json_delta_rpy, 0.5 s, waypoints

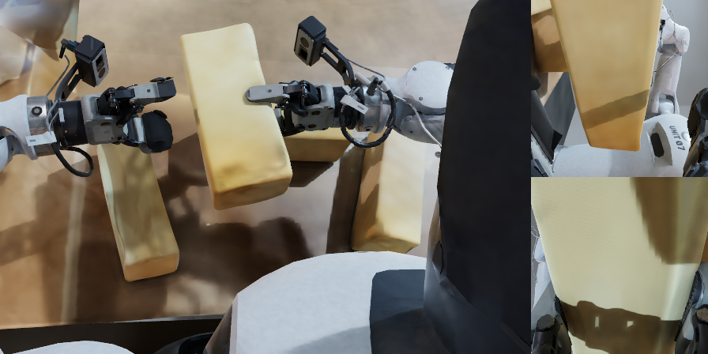R 379 66 225, 2 99 -16, 3 -16 -99, 80. L 374 172 225, 17 -98 1, 0 0 100, 103. Camera 11 200 847, 39 -21 -90, -8 -98 20

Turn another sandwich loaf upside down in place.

{"right": {"position": {"x": -3.1, "y": -0.6, "z": -0.1}, "rotation": {"roll": 9.0, "pitch": 2.2, "yaw": -9.2}, "grip": 0.33}, "left": {"position": {"x": 0.1, "y": -1.7, "z": -1.2}, "rotation": {"roll": 0.2, "pitch": 0.2, "yaw": -0.3}, "grip": 0.86}}
